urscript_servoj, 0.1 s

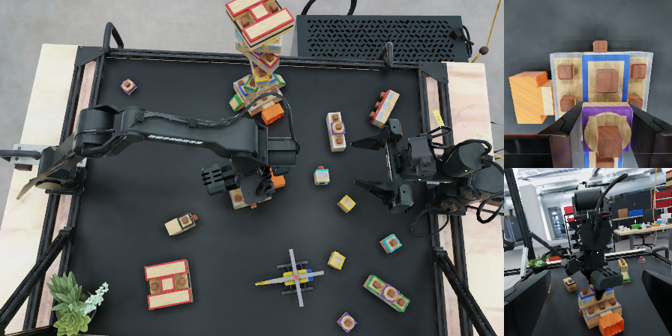R joints -14 9 0 14 -15 10, 17 -211 209, -1 99 10, 99 3 -15, 80. L joints 3 130 109 -68 4 73, 8 13 60, -8 -3 -100, -34 94 0, 31. Camera -223 -13 959, 28 2 -96, 5 -100 0
servoj([-0.2450, 0.1544, 0.0024, 0.2513, -0.2657, 0.1791]) # right
rq_move(0) # right
servoj([0.0558, 2.2641, 1.9074, -1.1836, 0.0736, 1.2715]) # left
rq_move(155) # left

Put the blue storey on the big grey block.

servoj([0.0563, 2.2684, 1.8878, -1.1628, 0.0768, 1.2724]) # left
rq_move(255) # left
